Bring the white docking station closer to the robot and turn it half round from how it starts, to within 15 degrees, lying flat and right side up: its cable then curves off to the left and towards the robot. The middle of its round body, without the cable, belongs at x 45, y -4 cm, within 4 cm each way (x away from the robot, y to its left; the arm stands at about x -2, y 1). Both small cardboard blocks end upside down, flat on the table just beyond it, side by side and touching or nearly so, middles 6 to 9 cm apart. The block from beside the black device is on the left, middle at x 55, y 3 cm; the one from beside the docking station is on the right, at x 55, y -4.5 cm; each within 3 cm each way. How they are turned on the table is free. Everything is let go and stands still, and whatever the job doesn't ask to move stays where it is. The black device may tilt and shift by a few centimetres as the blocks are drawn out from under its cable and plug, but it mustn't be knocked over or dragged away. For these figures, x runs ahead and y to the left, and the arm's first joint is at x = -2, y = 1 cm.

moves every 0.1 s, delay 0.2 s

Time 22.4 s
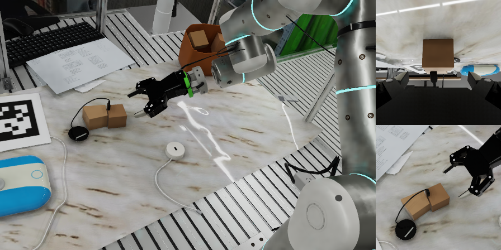C544 R498691453418550471466499594085e582548402

R490509494
R491508495
R492507496
R493506497
R494506498
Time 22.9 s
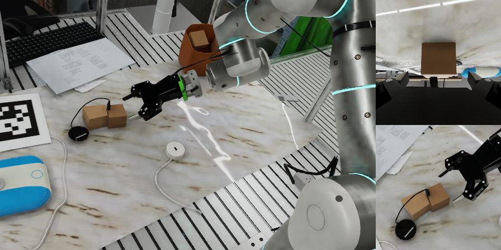C544 R494695451418550471466499594085e581550403

R494505498
R494505497
R495505497
R495504497
R496504498
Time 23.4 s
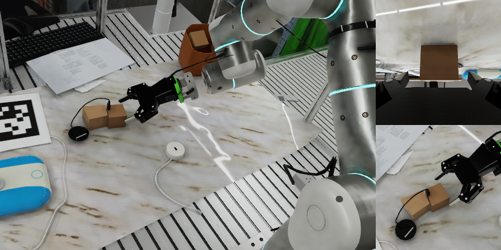C544 R491697451418550471466499594085e579552404

R496504498
R496504499
R496503499
R496503499
R497503498
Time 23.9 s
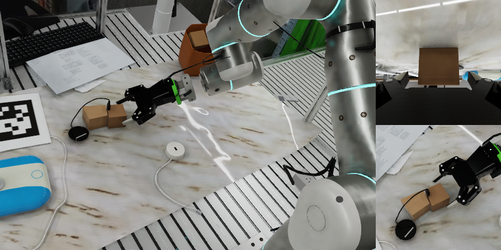C544 R490699450418550471466499594085e578553404

R497503498
R497503498
R496504498
R496504498
R496503498
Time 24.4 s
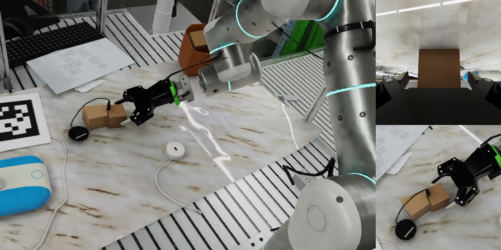C544 R489700450418550471466499594085e578553404

R497503498
R498502499
hold
hold
hold
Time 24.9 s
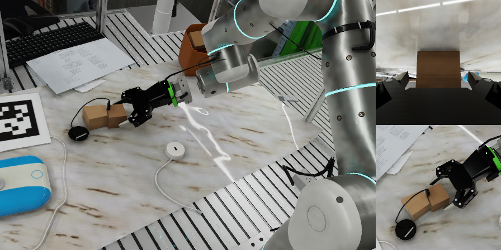C544 R487701449418550471466499594085e577554405

R499501500499500500460
R498502499499500500460
R499501499500500500460
R499500499500500500460
R500500499500500500460
R500500500500500500460
